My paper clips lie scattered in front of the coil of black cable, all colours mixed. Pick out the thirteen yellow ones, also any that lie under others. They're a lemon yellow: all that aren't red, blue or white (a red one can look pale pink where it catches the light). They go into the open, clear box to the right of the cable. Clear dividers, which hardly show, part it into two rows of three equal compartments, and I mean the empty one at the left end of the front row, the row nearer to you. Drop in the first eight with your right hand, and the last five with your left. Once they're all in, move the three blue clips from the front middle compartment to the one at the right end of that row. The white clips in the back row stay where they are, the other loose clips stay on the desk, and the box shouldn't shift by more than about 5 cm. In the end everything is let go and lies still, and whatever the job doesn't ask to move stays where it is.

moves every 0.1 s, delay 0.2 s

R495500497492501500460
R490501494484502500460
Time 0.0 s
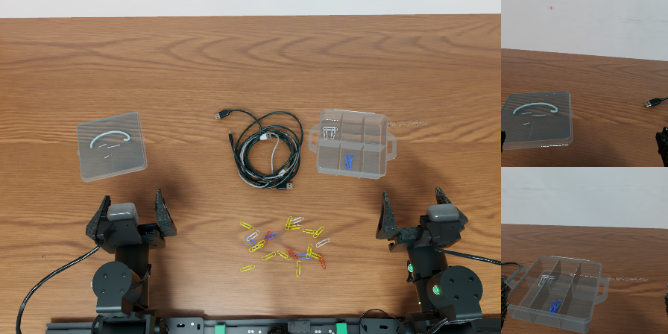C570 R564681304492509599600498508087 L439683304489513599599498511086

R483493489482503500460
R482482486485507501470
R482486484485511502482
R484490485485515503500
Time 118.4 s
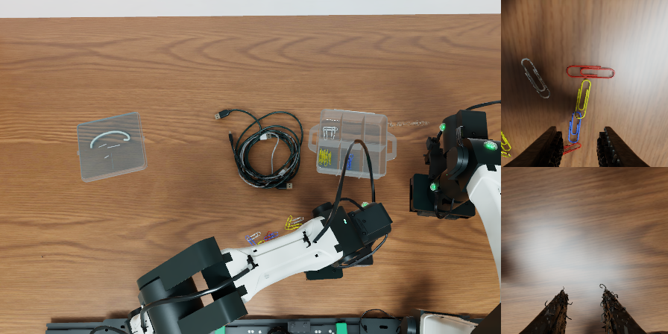C570 R576700299499600498599501486017 L525717280499600501505501400018

hold
hold
hold
hold
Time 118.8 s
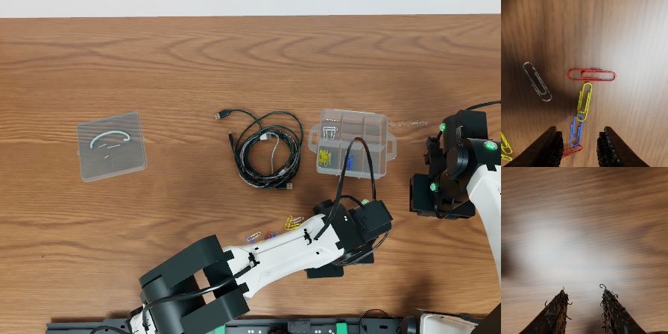C570 R576700299499600498599501486017 L526717280499600500504500400018

hold
L501502499
L502505498
L503506498
L503507497
L504508497
L504506497
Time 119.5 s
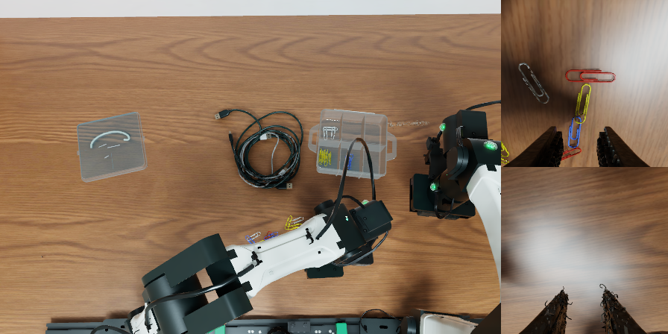C570 R576700299499600498599501486017 L525718280498600499504499400018

L502504496
L501503496
L501502497
L501502497
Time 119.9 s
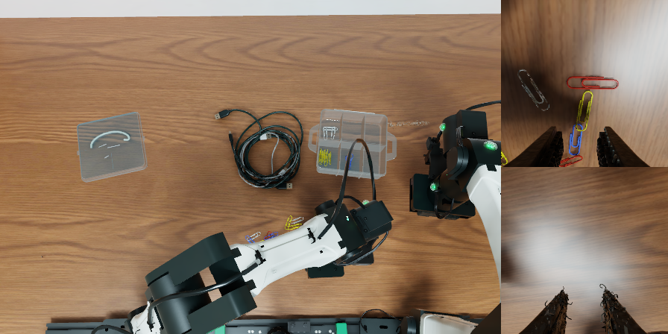C570 R576700299499600498599501486017 L526719280499600499504500400018

L501503497
L500503496
L499502496
L498502496
L497502498
L497502499
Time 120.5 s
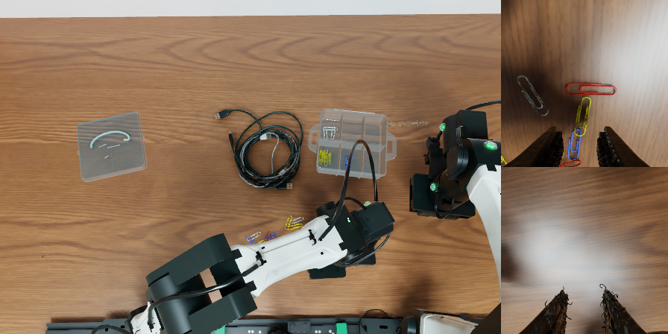C570 R576700299499600498599501486017 L527719280500600500504500400018

L496502499
L497502499
hold
hold
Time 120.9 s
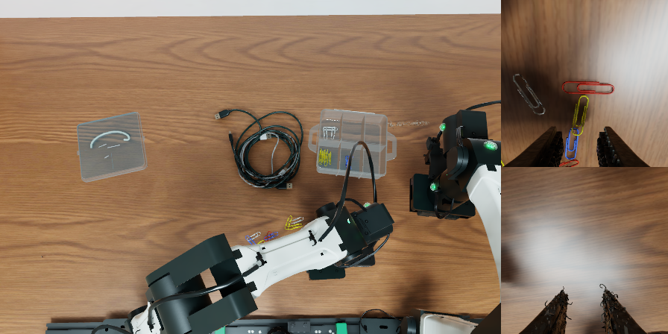C570 R576700299499600498599501486017 L526720279499600500505500400018

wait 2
L500501503
L500502505
L500505505
L499508504
L498510502
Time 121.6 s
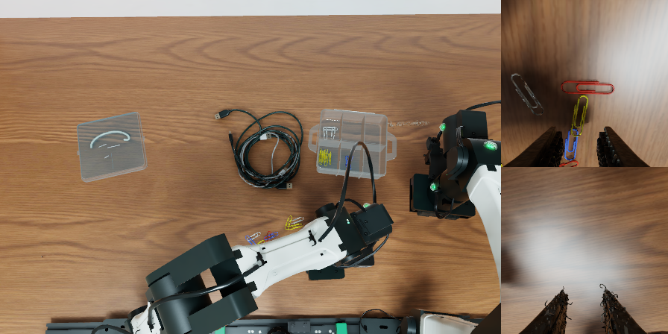C570 R576700299499600498599501486017 L527720279499600500505500400018

L497511501
L498508502
L498507502
L499507502
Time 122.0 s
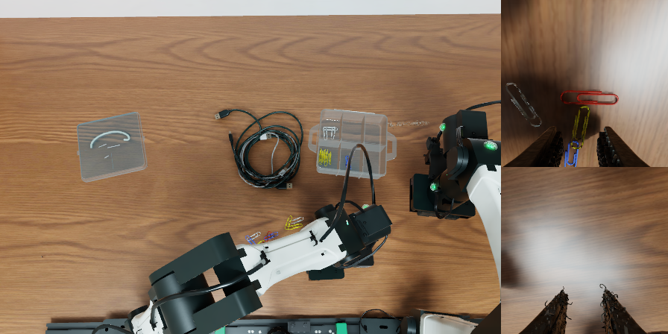C570 R576700299499600498599501486017 L527722279500600500505500400018

L498506501
L498505501
L498503501
L498503501
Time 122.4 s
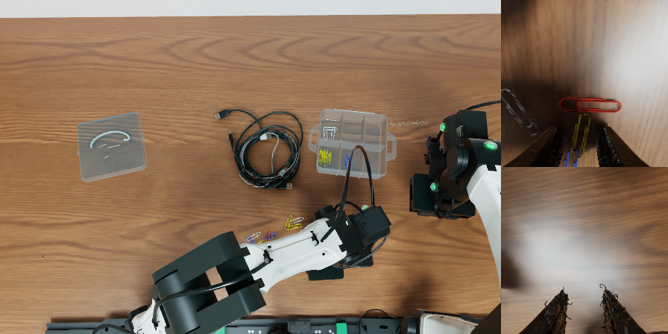C570 R576700300499600498599501486017 L527724279500600500505500400018

L498503502
L498503502
L498503501
L498503501
L498503501
L498503501
L498503502
L498503502
L498503501500500501482
L498503501500500501482
L498503501500500501494
L498503501500500501494
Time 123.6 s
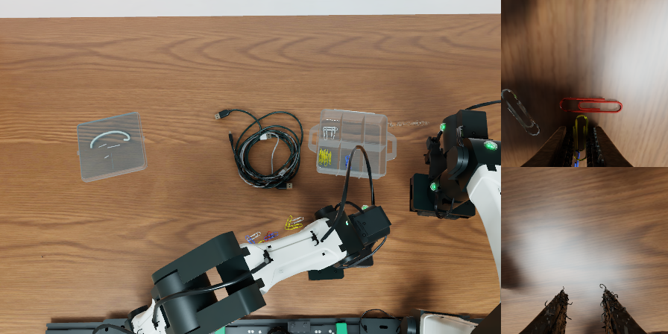C570 R576700300499600498599501486017 L527724280500600500505500400007

L498503501500500501493
L504493503501500499493
L510484506502500496493
L509479506502500496493
L508474506502500497493
L507472505502500497493
L506471504502500497493
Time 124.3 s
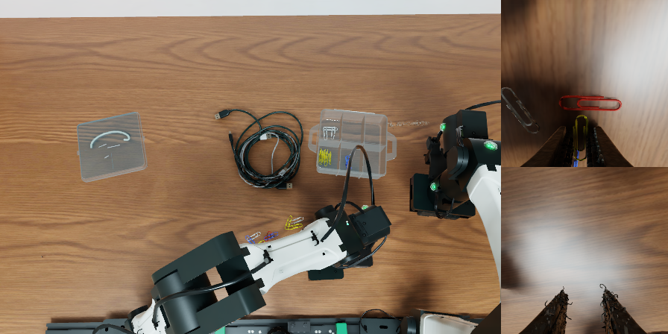C570 R576700300499600498599501486017 L526724279498600500505500400007

L506474504502500497493
L507476505502500496493
L510477507503500494493
L511478507503500493493
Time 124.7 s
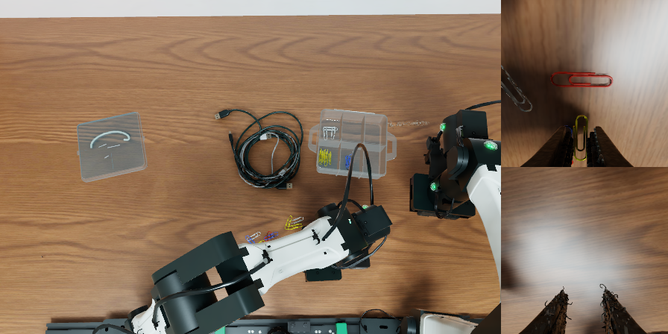C570 R576700300499600498599501486017 L524722278494600497505498400007

L512478507503500493493
L511478507503500493493
L511478507503500493493
L511478507503500493493
L511481507503500494493
L507488505502500496493
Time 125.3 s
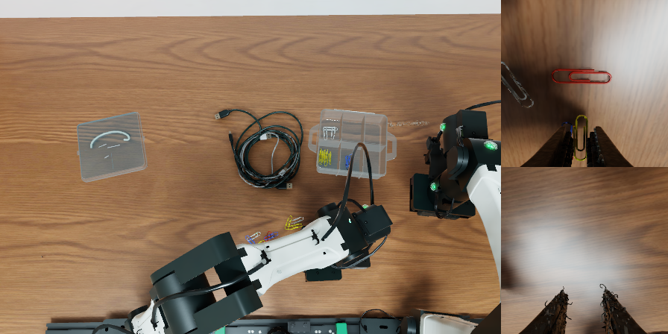C570 R576700300499600498599501486017 L524721278494600497505498400007

L502496502
hold
hold
hold
